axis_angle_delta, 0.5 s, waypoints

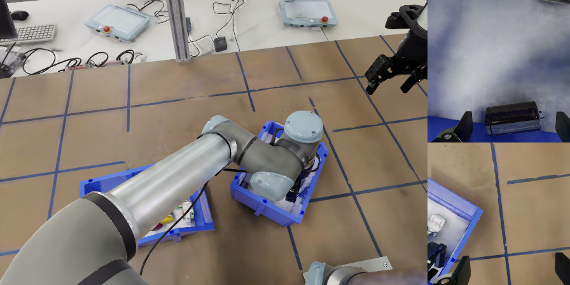R 486 -498 297, -10 2 -99, -10 -100 -1, 88. L 360 -288 48, -11 -18 -98, 86 -50 0, 87. Camera 152 2 772, 48 -8 -87, -17 -99 0

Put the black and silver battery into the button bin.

right position: 0.0 0.0 0.0
left position: -0.1 0.1 0.1; rotation: 0.31 -0.38 -0.87 0.4; gripper: 1.4
